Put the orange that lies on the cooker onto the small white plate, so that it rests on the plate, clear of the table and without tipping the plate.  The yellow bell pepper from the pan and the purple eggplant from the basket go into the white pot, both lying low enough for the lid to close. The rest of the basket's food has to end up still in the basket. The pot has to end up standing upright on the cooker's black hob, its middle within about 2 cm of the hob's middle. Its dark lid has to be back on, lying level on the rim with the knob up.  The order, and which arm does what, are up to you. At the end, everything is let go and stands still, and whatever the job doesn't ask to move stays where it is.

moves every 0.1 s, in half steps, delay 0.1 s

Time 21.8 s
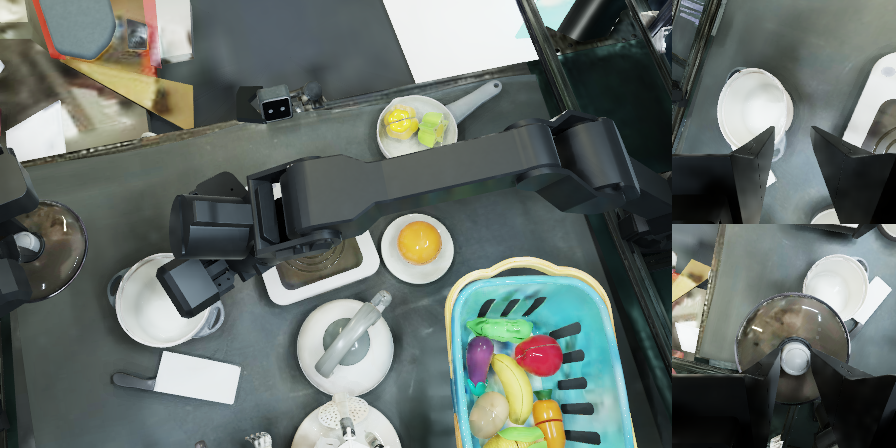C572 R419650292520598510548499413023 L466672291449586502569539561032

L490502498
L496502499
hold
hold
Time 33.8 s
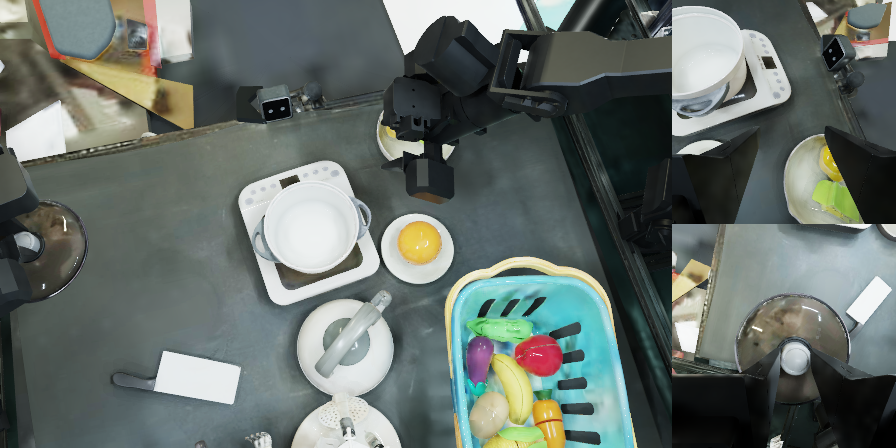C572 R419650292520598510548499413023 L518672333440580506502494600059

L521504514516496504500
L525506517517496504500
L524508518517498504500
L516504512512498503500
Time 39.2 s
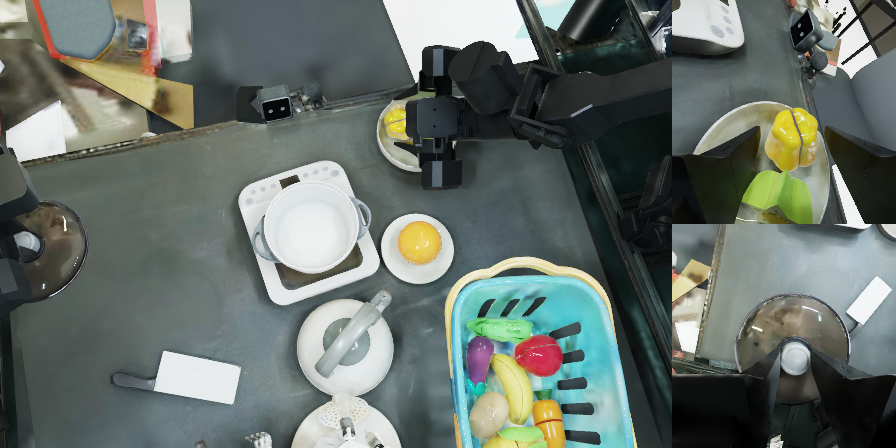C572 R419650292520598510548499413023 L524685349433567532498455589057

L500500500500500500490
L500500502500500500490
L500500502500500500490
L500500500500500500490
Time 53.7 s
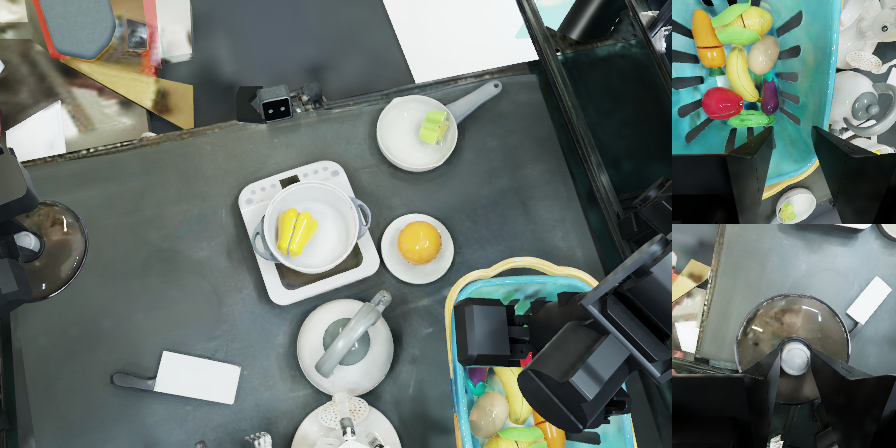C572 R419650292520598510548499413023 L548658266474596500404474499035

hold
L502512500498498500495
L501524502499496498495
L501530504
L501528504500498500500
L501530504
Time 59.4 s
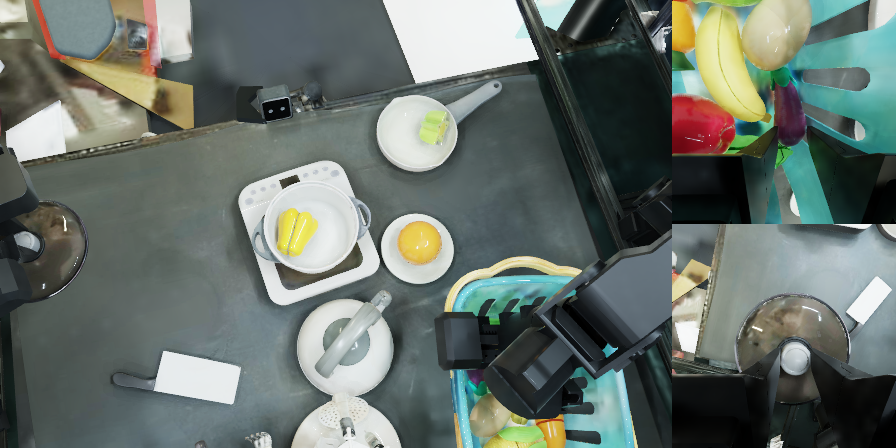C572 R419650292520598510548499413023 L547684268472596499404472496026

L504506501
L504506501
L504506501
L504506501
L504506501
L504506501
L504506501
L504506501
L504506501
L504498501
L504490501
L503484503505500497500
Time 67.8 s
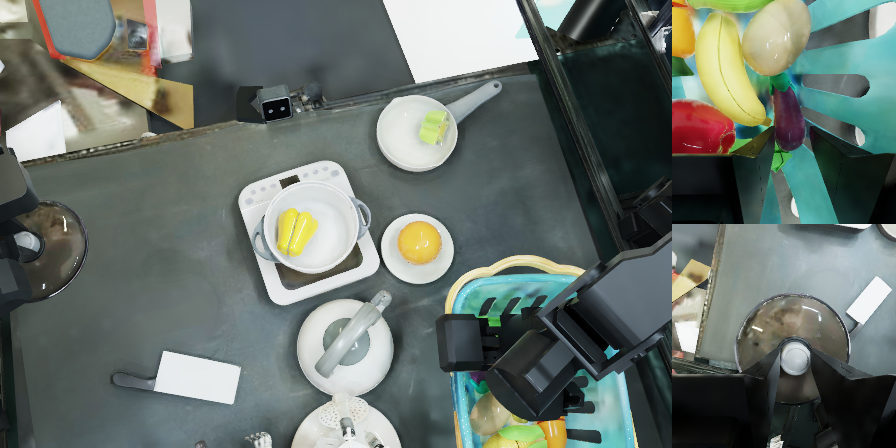C572 R419650292520598510548499413023 L547684267472596498404472496033

L504508501501500496495
L504506501
L503506503
L504506501
L504508501
L504508501
L504510501502500499500
L504512501
L503512503
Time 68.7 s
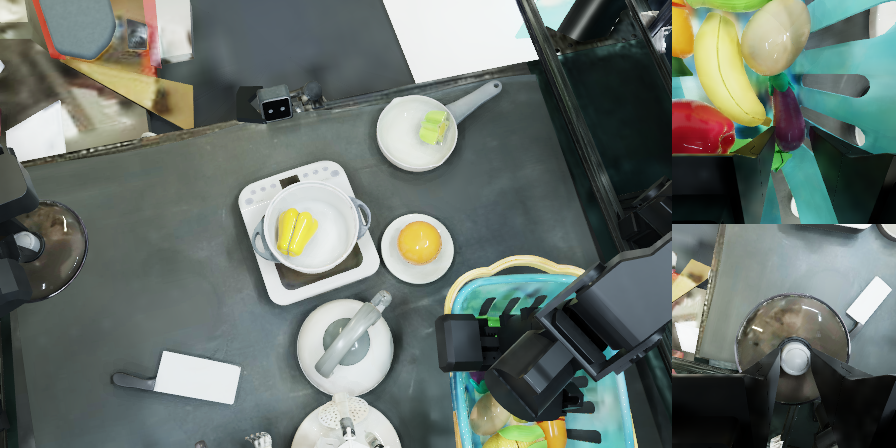C572 R419650292520598510548499413023 L547684267472596499404472496031

L504510501
L506510501
L506508501
L504508501500500498495
L503510503500500498495
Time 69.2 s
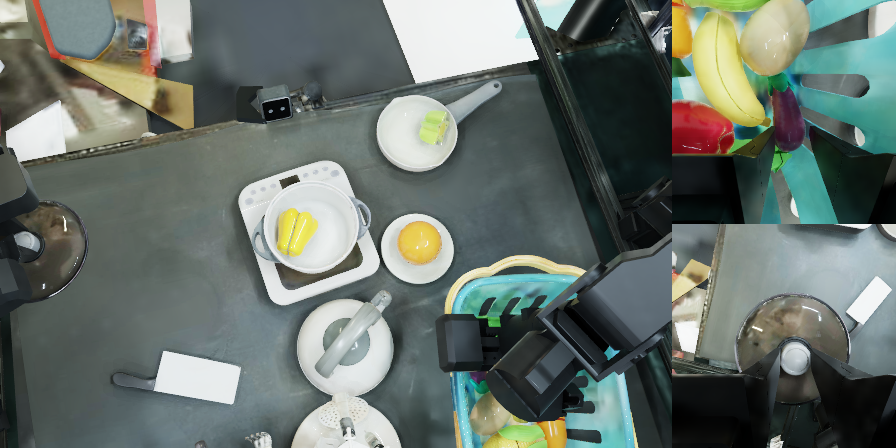C572 R419650292520598510548499413023 L547685267471596499404471496030

L506506501500500498495
L508506502501500496495
L506504501501500496495
L504506501501500496495
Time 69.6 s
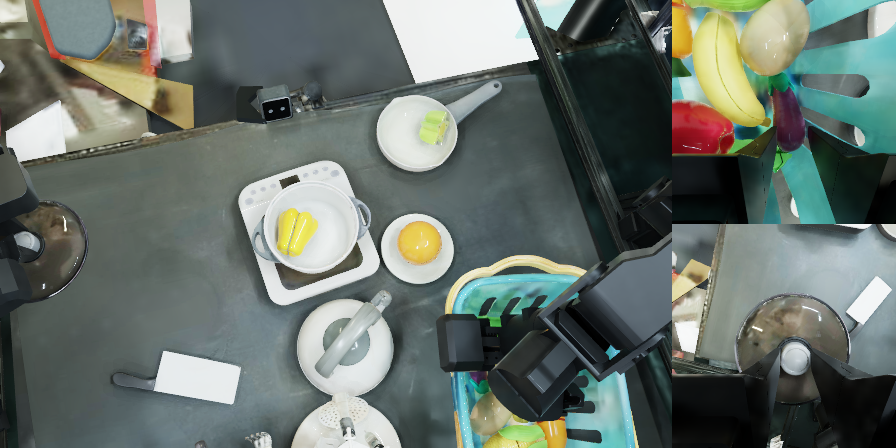C572 R419650292520598510548499413023 L547685267471596499404471496028

L504506501501500496508
L504506501
L504506501
L504506501
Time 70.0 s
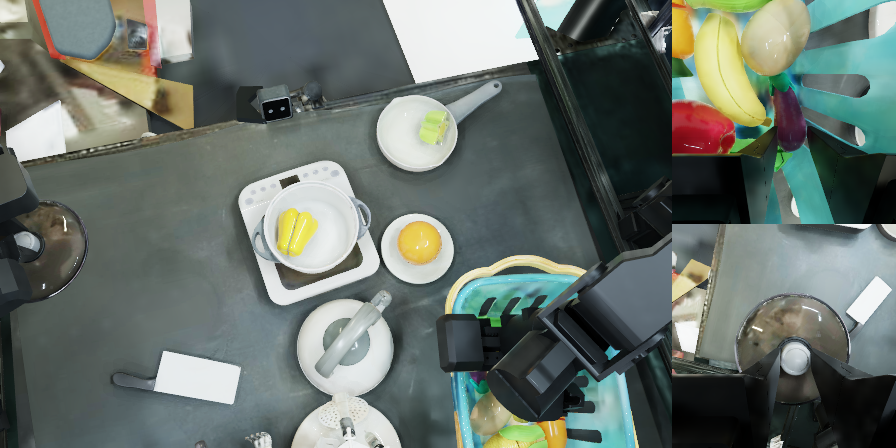C572 R419650292520598510548499413023 L547684267472596499404472496026

L504506501
L504506501
L504506501
L504506501
L504504501
L504502501
L504500501
L504498501
L504496501
L502494500
L500490500
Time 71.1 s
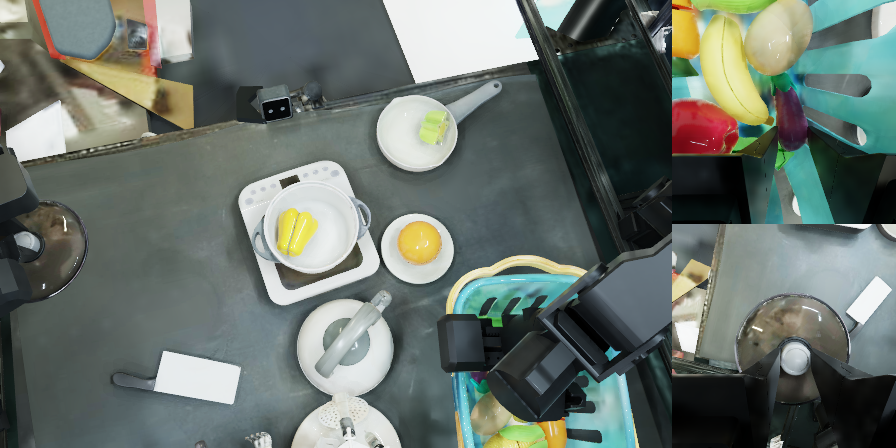C572 R419650292520598510548499413023 L548684267473596499404473496026

L500488502502500500500
L500484502504500501500
L499486504506500501500
L499484504508500502500
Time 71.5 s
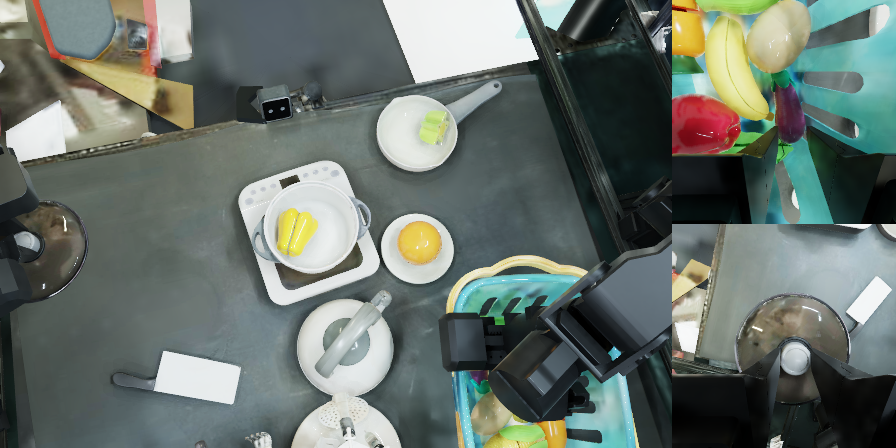C572 R419650292520598510548499413023 L548682268474596501404474495026

L499484506508500500500
L499482506508500500500
L499482506508500500500
L499482504506500501500
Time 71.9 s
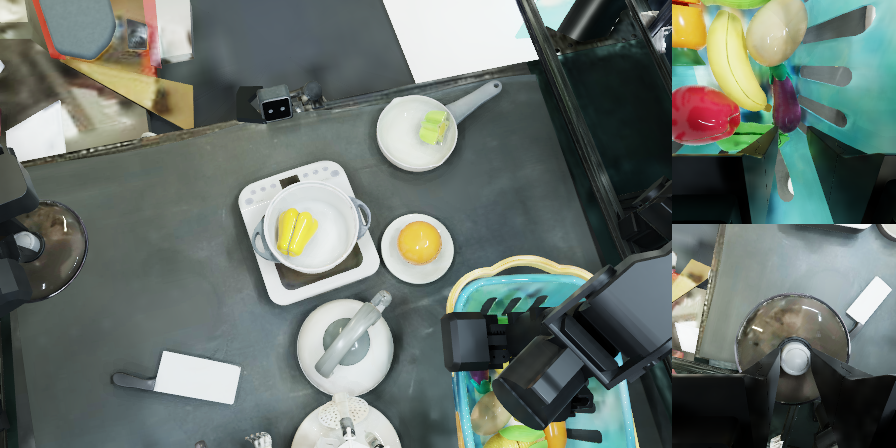C572 R419650292520598510548499413023 L548679269473596506404474494026

L500482502506500501500
L500488502
L500494502
hold
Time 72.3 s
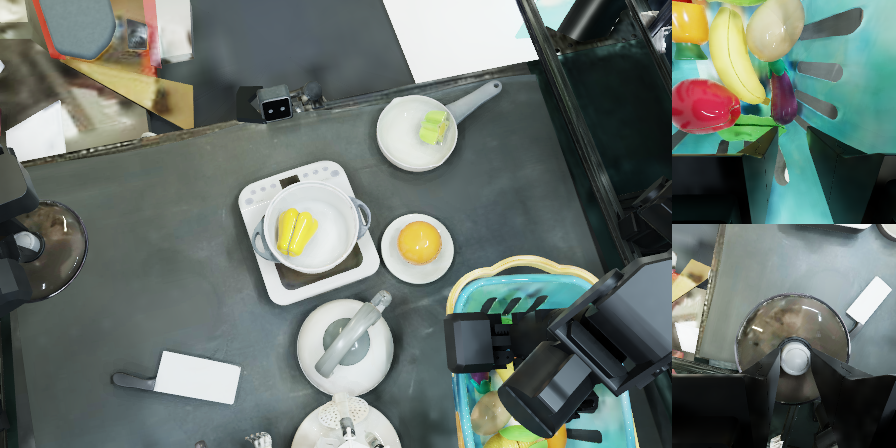C572 R419650292520598510548499413023 L548676269473596509404473492026

hold
L501508496492500498514
L501516494486500499505
L501516494486500499500
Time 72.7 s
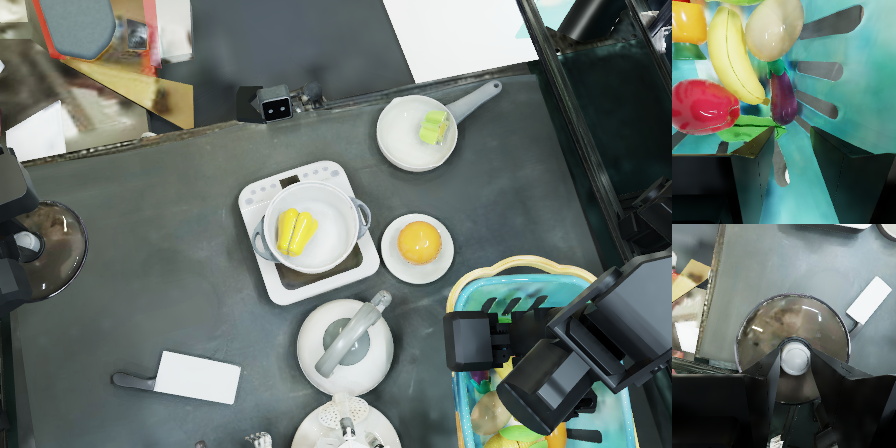C572 R419650292520598510548499413023 L548677269473596506404473494034

L499512496490500499494
L499514496494498499505
L501514496
L500512498498500500500
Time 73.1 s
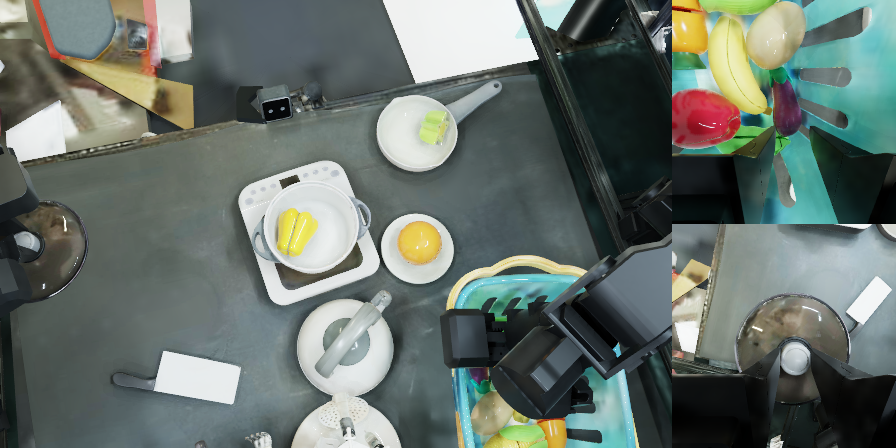C572 R419650292520598510548499413023 L548680268474596500404474495030

L500510500
L500508502
L500508500
L500508498
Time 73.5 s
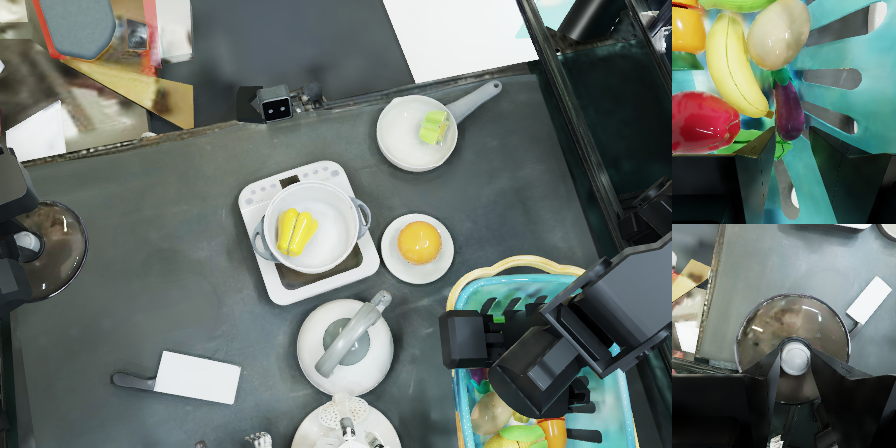C572 R419650292520598510548499413023 L548682268474596500404474495030

L500506500
L498506500
L498508500
L498508500
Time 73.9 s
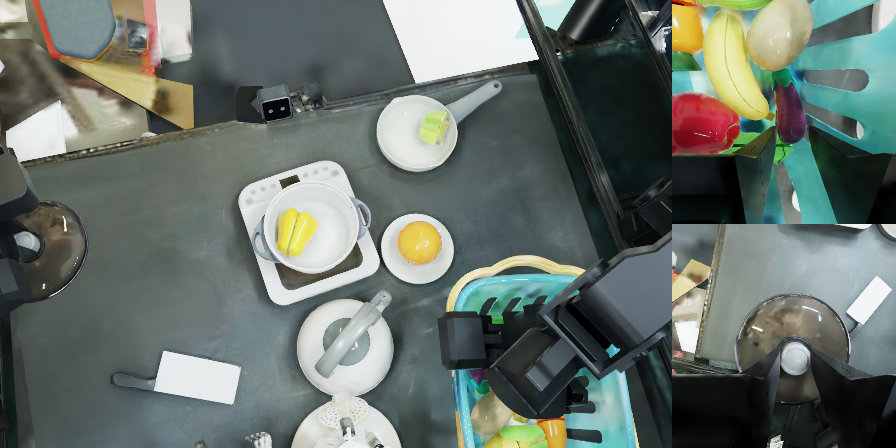C572 R419650292520598510548499413023 L548683268474596500404474495030

L498508500
L498506500
L500510500
L502512500
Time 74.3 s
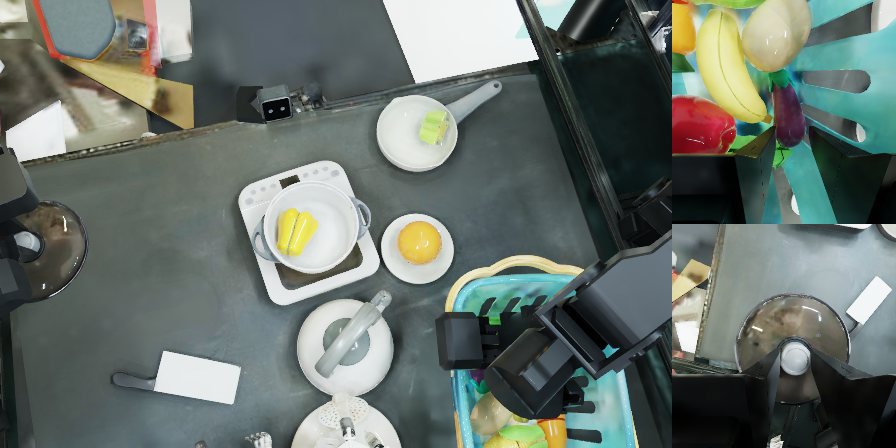C572 R419650292520598510548499413023 L548684268473596499404473496030

L502512500
L504514501
L503514503
L503514503
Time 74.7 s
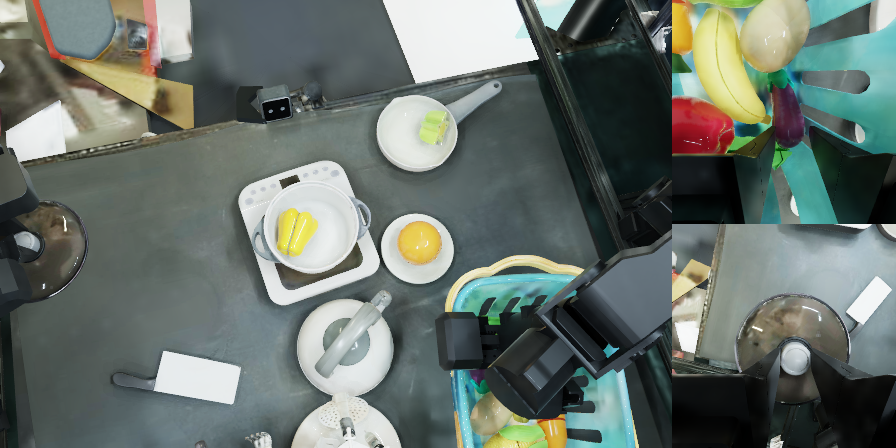C572 R419650292520598510548499413023 L547684268472596499404472496030

L503510503
L504508501500500498495
L504508501500500498495
L503508503500500498495
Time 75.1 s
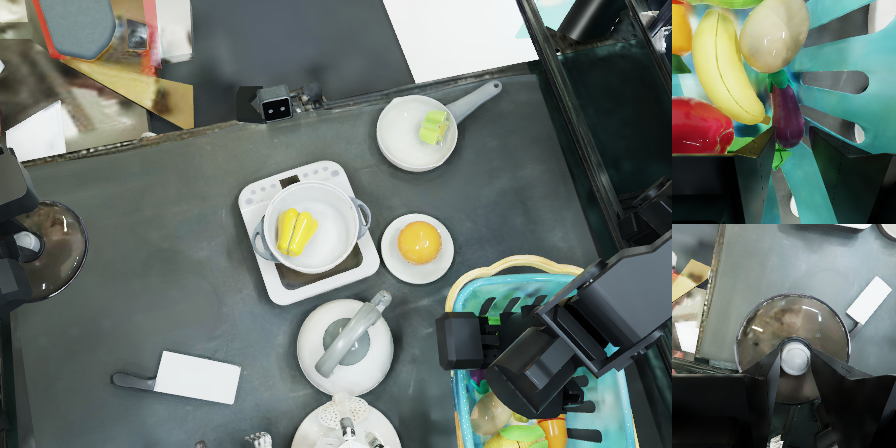C572 R419650292520598510548499413023 L547684268471596498404471496029

L504508501500500498492
L505508503501500496495
L506506501501500496492
L505504503501500496492
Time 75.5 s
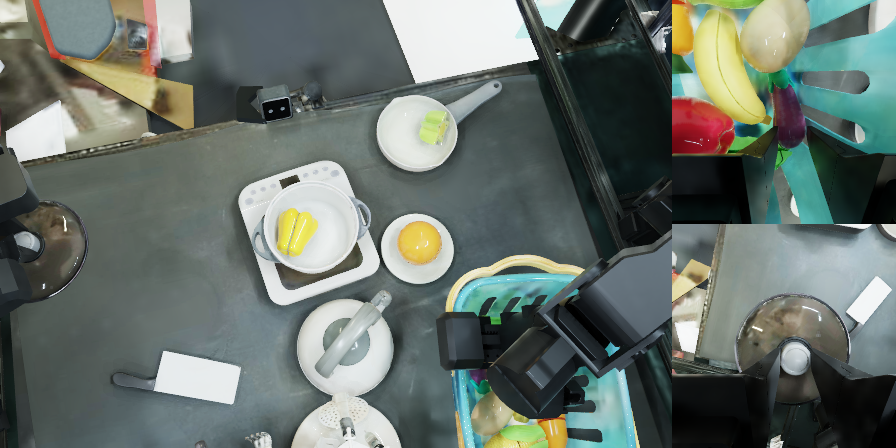C572 R419650292520598510548499413023 L547684268471596498404471496025

L506504501501500496492
L504504501500500498492
L504506501500500498492
L503506503501500496495
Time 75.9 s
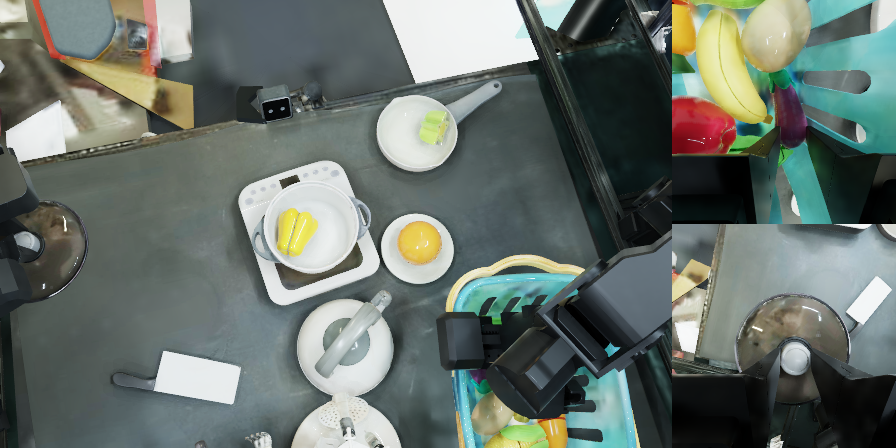C572 R419650292520598510548499413023 L548684268472596499404472495022

L504506501500500498506
L502504500
L504506501
L503506503
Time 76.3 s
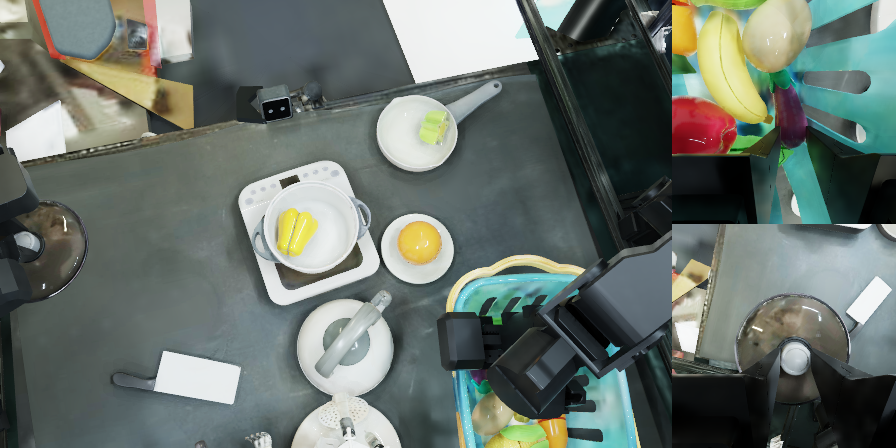C572 R419650292520598510548499413023 L548684268472596498404472495021

L503506503
L503506503
L503508503
L504508501
L503506503
L503506503501500496514
L503506503501500496507
L501506502
L504506501500500498495
L504506501
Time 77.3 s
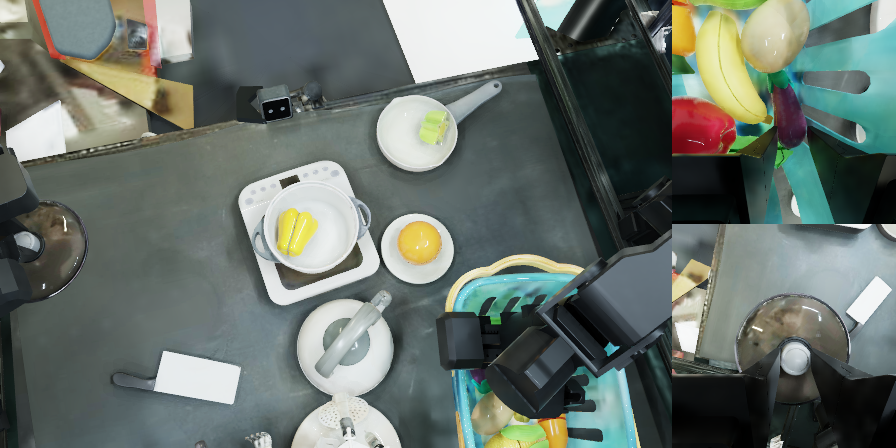C572 R419650292520598510548499413023 L548684268472596498404472495027

L504506501
L503506503
L503490503
L503472503
L505450497502496499500
L505436495502492499500
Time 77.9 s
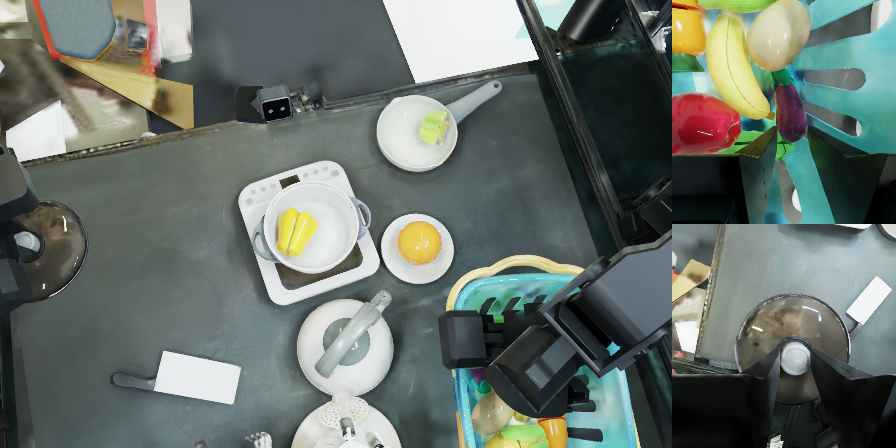C572 R419650292520598510548499413023 L549681268474597499403474495027

L505436487502478500500
L508444484504468499500
L507466481504460501531
L505482481502460500531
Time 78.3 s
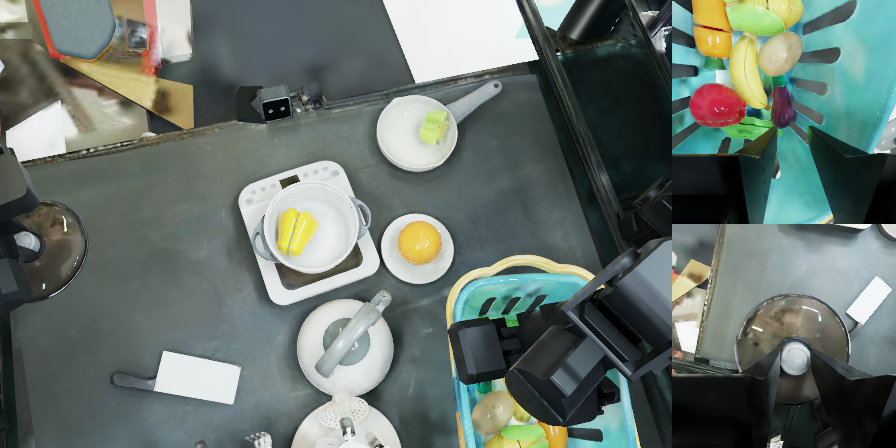C572 R419650292520598510548499413023 L550670265475597497406475479034

L502494482501460502518
L502496482501460504500
L502498482503458505500
L505498481503458503500
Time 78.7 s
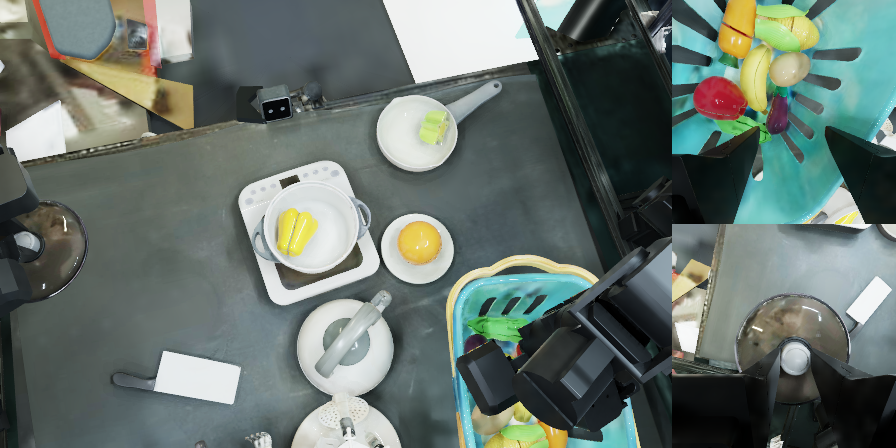C572 R419650292520598510548499413023 L550669262476597491414474456060

L502498482503460505500
L502498482501460504500
L502500482500460506500
L502500484500462506500
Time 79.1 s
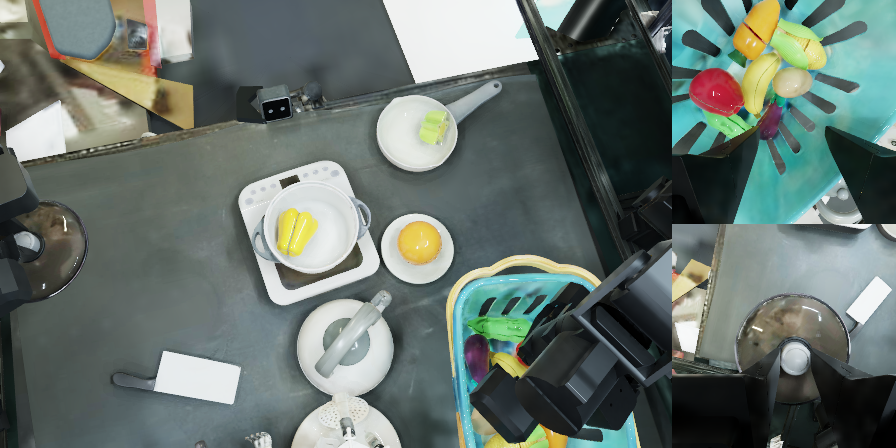C572 R419650292520598510548499413023 L551669259477596485430473434060

L502502490501476504500
L502504492501480502500
L502504490501478504500
L502506490501474504500
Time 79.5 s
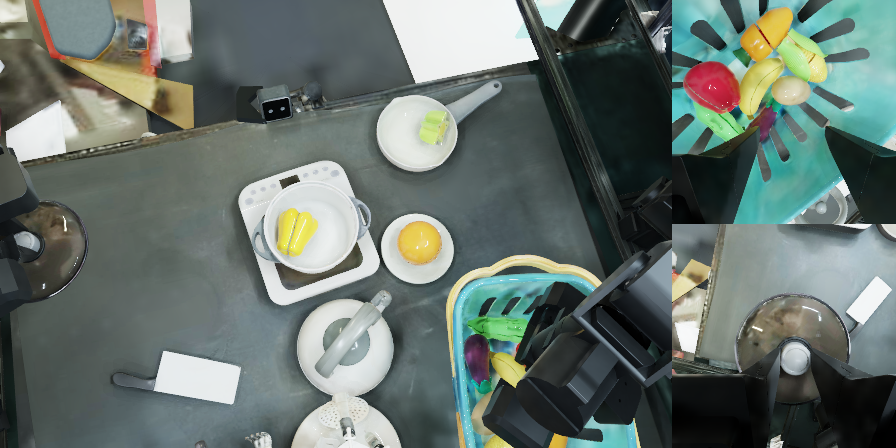C572 R419650292520598510548499413023 L551669256478596480447471420060

L502506492500482502500
L501504494500486502500
L501506494500488502500
L501506494499486504500
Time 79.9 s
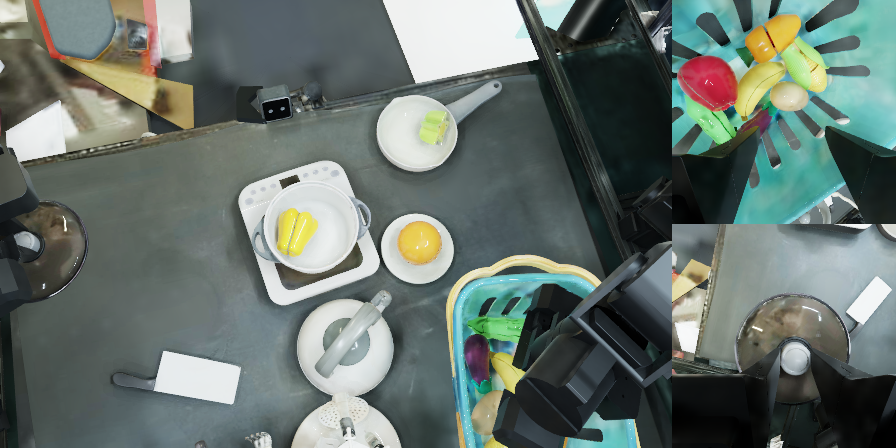C572 R419650292520598510548499413023 L552670255479595477458470414060

L501506494499484504500
L501508494500484502500
L501504496500490502500
L501504496500490502500
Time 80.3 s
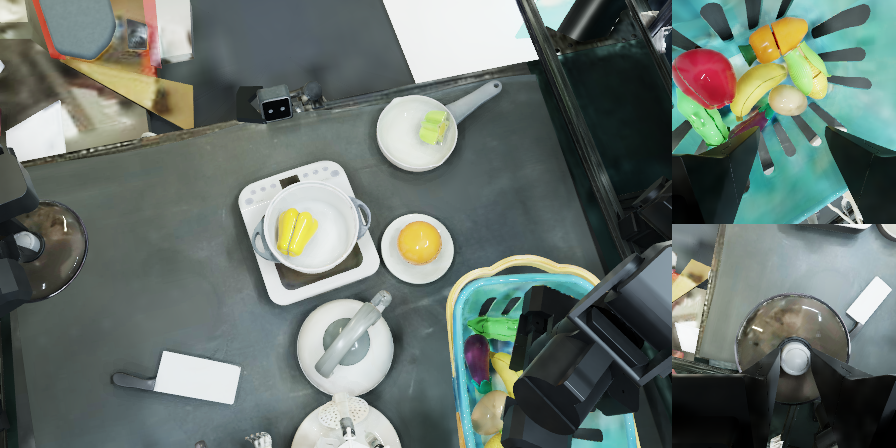C572 R419650292520598510548499413023 L552672253479594474468469410060

L501506496500488502500
L501508496499486504500
L501508494499486504500
L501508494501486502500
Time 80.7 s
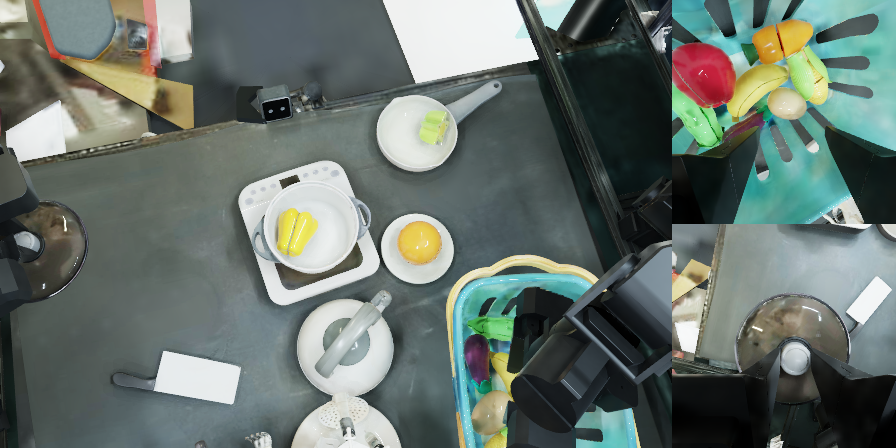C572 R419650292520598510548499413023 L552673253480594472475468409060

L501504496501492502500
L500500498
hold
hold
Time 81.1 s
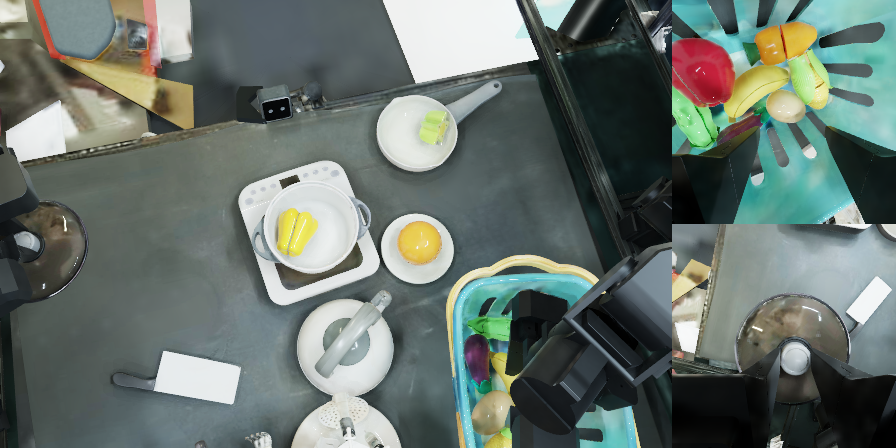C572 R419650292520598510548499413023 L553674252481594471481468407060

hold
L497508497503488505495
L491516494508480510495
L493516494508480510494
L493514496506482508500
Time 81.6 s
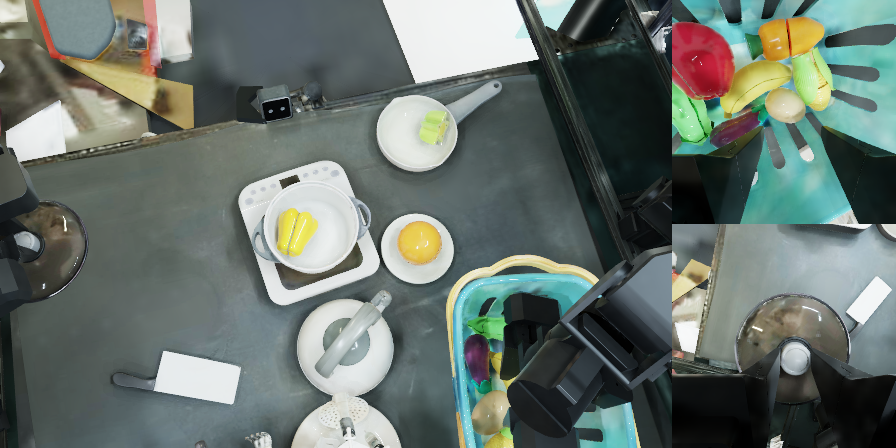C572 R419650292520598510548499413023 L552675251479594472491470405053

L493514496506484508500
L493514494508482510500
L496512493506484508500
L495512497505488505500
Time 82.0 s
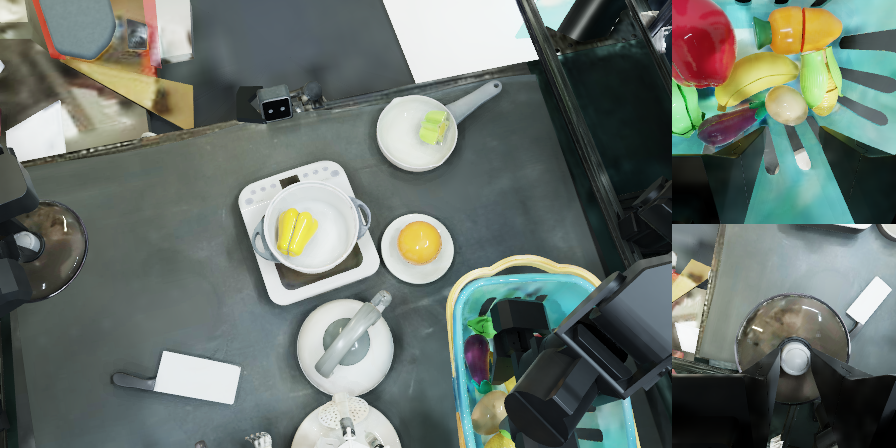C572 R419650292520598510548499413023 L551678250477594473503473404048

L495512497503492505500
L497510497501492504500
L497510497501494504500
L497510497503494505500
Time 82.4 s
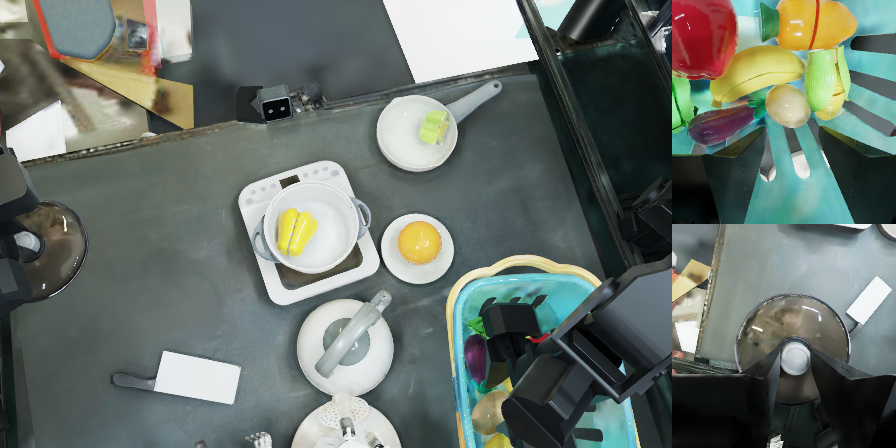C572 R419650292520598510548499413023 L550680250476593473510475404048

L499508498503494503500
L499508498501494502500
L498508500501494502500
L499508498
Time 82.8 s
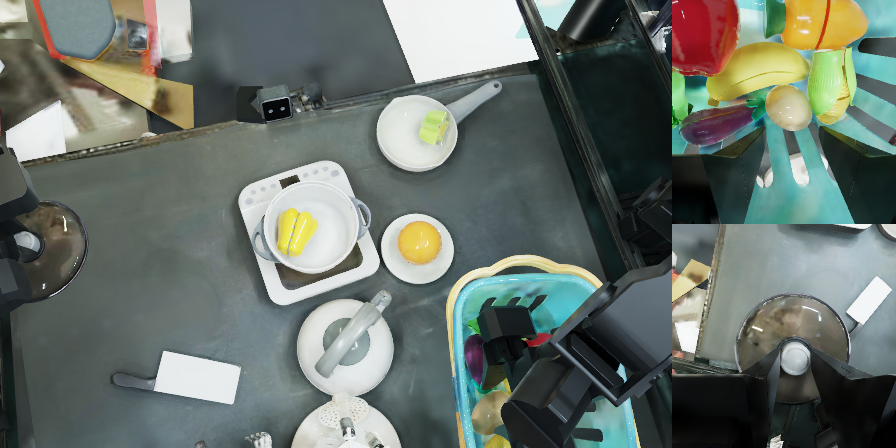C572 R419650292520598510548499413023 L549682249475593474515477404048

L499508498501496504500
L499510498
L499510498501496502500
L499508498
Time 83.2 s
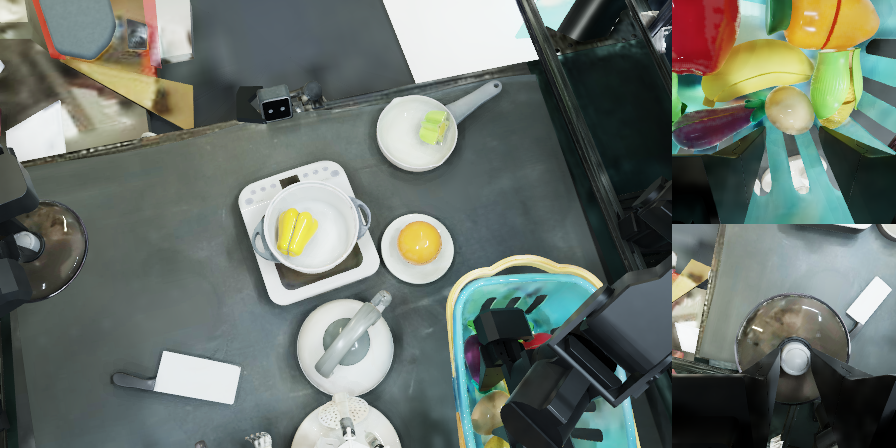C572 R419650292520598510548499413023 L549684249474593473517477404048

L498508500501496502500
L498504500
hold
hold
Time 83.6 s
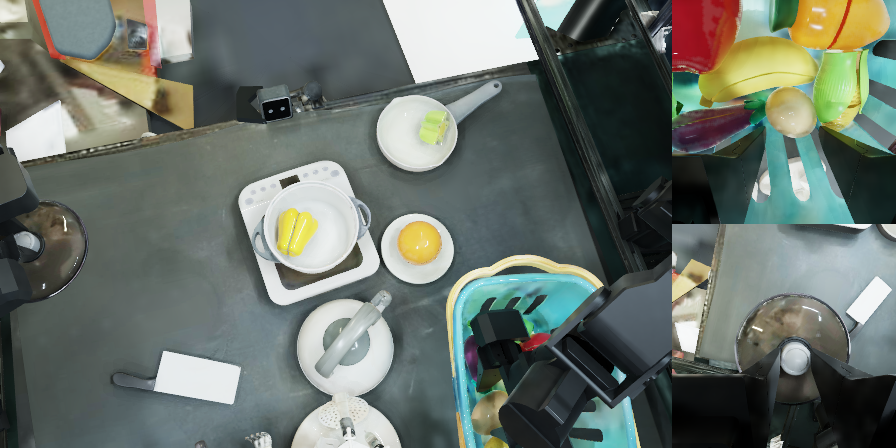C572 R419650292520598510548499413023 L549685249473593474520478404048

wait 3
L500504498
L500506498
L500508498
L498508500
